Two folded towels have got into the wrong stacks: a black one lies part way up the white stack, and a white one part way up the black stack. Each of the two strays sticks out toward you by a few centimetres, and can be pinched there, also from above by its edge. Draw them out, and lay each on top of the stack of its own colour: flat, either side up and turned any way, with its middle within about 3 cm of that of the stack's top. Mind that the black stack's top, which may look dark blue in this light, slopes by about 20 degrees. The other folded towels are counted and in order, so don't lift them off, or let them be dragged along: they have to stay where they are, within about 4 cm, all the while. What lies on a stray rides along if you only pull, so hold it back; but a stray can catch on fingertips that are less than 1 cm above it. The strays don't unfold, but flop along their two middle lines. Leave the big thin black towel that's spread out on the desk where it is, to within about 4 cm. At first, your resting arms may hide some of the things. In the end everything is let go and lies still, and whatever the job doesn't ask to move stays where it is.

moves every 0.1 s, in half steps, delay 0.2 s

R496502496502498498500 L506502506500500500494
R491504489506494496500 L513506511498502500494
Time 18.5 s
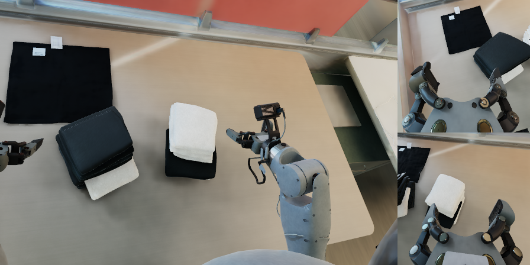C557 R589661350473556579594499534121e625659231 L443660319503561579600501495121e481655209

R480510477511486491494 L530512524496504500481
R472514468515482487494 L540518533494504500484
R467518460517480483490 L551520542494504500470e493498518
R463522455517478481493 L555522546494506500477e490498521
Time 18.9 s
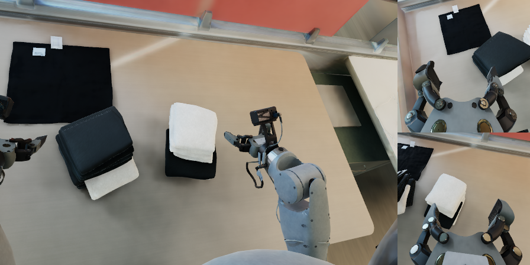C557 R586661348470551581592492539118e627658227 L447662322504562578600502494106e481655211

R472518466511484489495 L540516533494506502487
R472518466511484489492 L538514533494504500477
R467516462519478483493 L547518539494504500479
R472518466513482487500 L542514533496504500487
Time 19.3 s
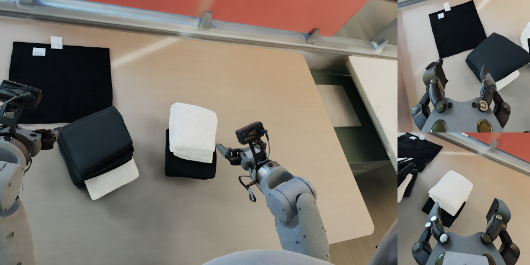C557 R580664341465545582585478548109e633655219 L456666329506566575600501491076e481655215

R474520466511484487493 L540514533496506500476e494496522
R469516462517480485493 L545520541494506500478e494496530
R474520466511484489500 L538514531496504502487
R474522466511484487493 L540512533496504502477
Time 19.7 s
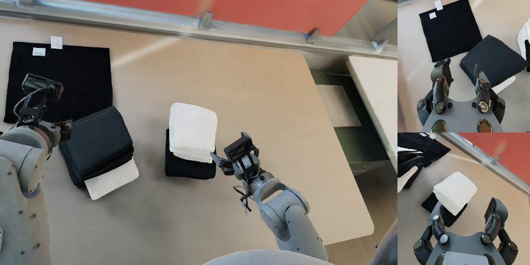C557 R574666335458538583575463555100e639652215 L464669336508569572599501488046e482654221

R466518464517478485494 L547520539494504500479
R474518468511484489500 L540514533496504500487
R476518466513484487492 L536516531494504500487
R463518457521476483493 L540524535492506499489
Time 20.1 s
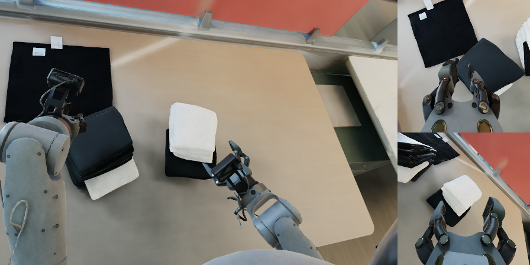C557 R568669329451533580563450559092e644649213 L472673343509572569599501485019e483653227

R457526449521474479490 L542532533492508499488
R459526451521474479493 L534534528492506501495
R457526453521474481490 L525532522492504501500
R459528455521474481493 L521526517494504500500
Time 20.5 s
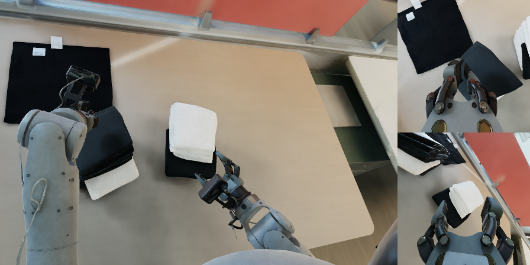C557 R561671321442528577547434559082e649646213 L479679349512575565598500482000e484652233

R454528463521474481491 L513520511
R454530471521474479494 L510514507498502500500
R453534481523474482492 L506506504e490498503
R453536487523474482494 L502500504
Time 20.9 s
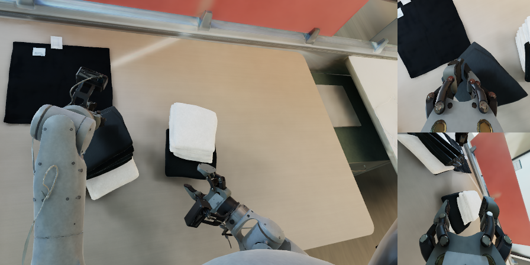C557 R552677313432525569526420554071e652645217 L483684352513578561598500480000e484651237

R451540491523476480493
R449538490523474482495
R449536490523474484493
R450536493523476482495
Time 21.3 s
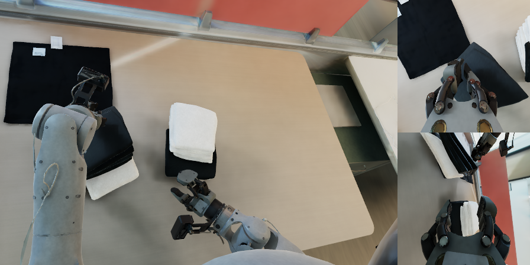C557 R542684309423524560504409541062e651648225 L483684353513578561598500479000e483651237

R448536492523476482493
R446536492523474482495
R448536492523474482493
R448534492523474484495
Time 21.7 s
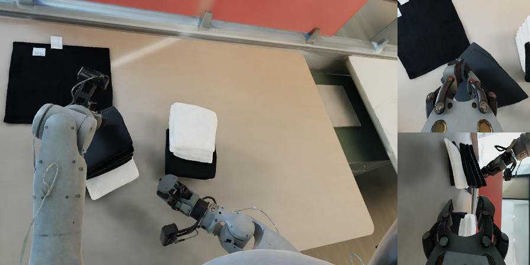C557 R532692307417526549484404524054e646651233 L483684353513578561598500479000e483651237

R448532494519478487494e479504567
R454526497515486489500e481500567
R464520498513488491500
R470516498506492494500
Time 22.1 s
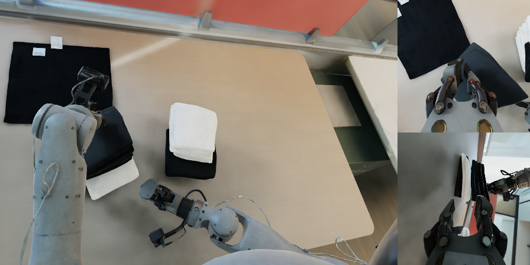C557 R522699305413529539471404506047e641653243 L483684353513578561598500479000e483651237

R472512500504494498500
R476510498e489494541
R482508499502498498500e495490546
R486508499504496496500
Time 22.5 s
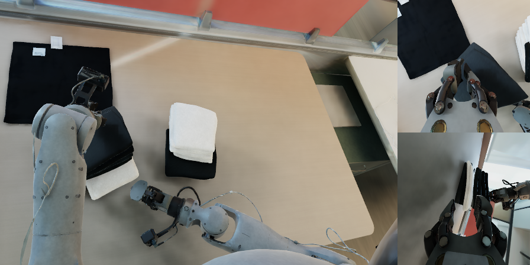C557 R516703305412530536468405500046e638654249 L483684353513578561598500479000e483651237

R492506501
R490504501
R486502501e492492530
R486504501e492492534
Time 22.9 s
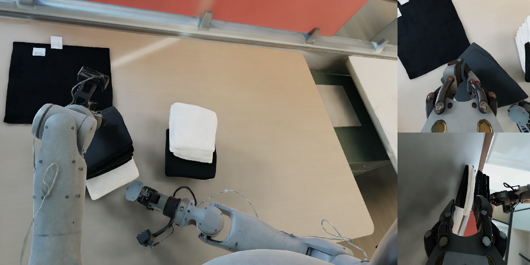C557 R514704305412531535466406499046e637653255 L483684353513578561598500479000e483651237

R492504499
hold
R496498500
R496498500
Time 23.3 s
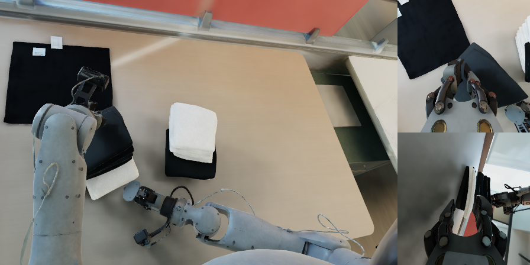C557 R512705305412531535466406498046e635652258 L483684353513578561598500479000e483651237

hold
hold
hold
hold
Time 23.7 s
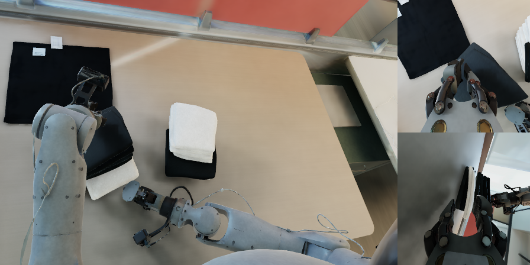C557 R511705305412531535467406498046e635652259 L483684353513578561598500479000e483651237

R496498502 L500504500
R494498506 L500508500
R485500509 L500518498
R479500513e482496527 L500524498
R475498516e478494531 L498532496
R475496516 L498530498
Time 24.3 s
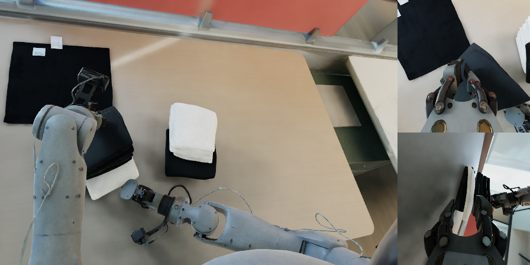C557 R509705306412531536467406499046e633652260 L483686353514578562598499479000e483651237

R479498513 L498526498
R488500505 L500516498
R492500505 L500514496
R490500505 L500516496
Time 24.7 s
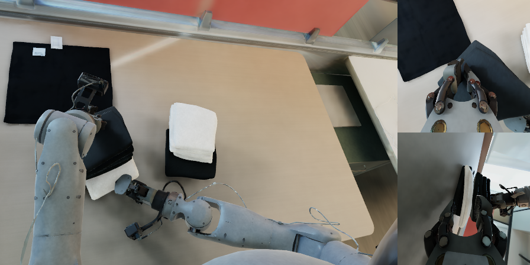C557 R505704309412530536467406498046e629652264 L483691353514578562598499479000e483651236

R487500507e489494519 L500520496
R487500507e489494519 L500522494
R489498507 L500520494
R490498505 L501520492
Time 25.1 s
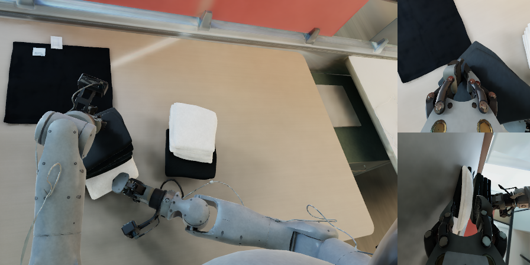C557 R503705310412531536467406499046e627652265 L483692354513577562598500479000e483651236

R494500502500500500460 L501518492
R498502500500498500460 L501516492
R500502500500498500468 L501514492
R500500500500500498487 L501514490
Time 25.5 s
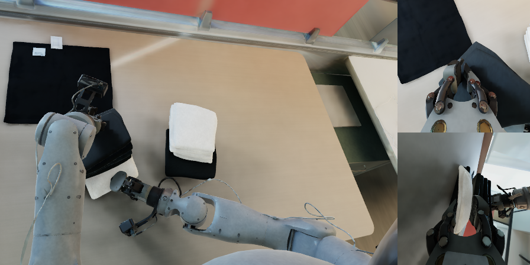C557 R502704311412530535467406498024e626651267 L483693354513577563598500480000e483651236

R502504502500502498490 L501512492
R502502502500500500490 L501512492
R502502502500500500491 L501512492
L501510492
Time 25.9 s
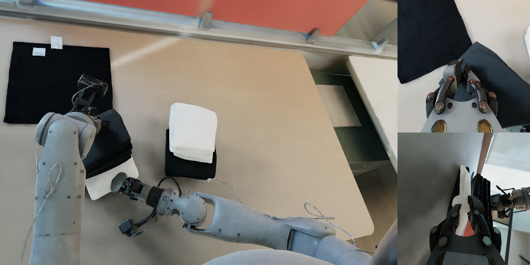C557 R501704311411530535467406498011e626651267 L483694354513577562598500479000e483651236

L500508494
L500508494
L500506494
L500506494
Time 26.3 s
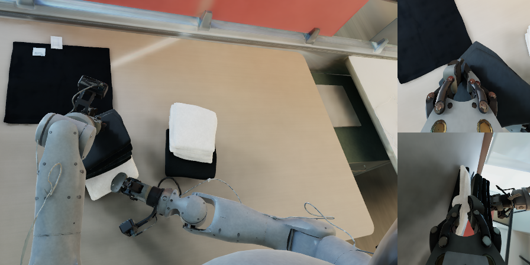C557 R501704311411530535467406498011e626651267 L483694354513577562598500479000e483651236

L500506494
L500506496
L500506496
L500506496
L500506496
L500506496
L500506496
L500506496
R504500494 L500506496
R509500487 L500506496
R520500469 L500506496
R527502452 L500506496
R533504432 L500504496
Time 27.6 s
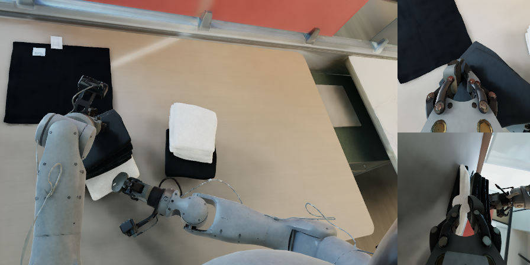C557 R503703311412530537467405498010e627651266 L483694354513577562598500479000e483651236

R535504422 L500504498
R538502418
R538502418e547486489
R539498423e545482493 L500496502
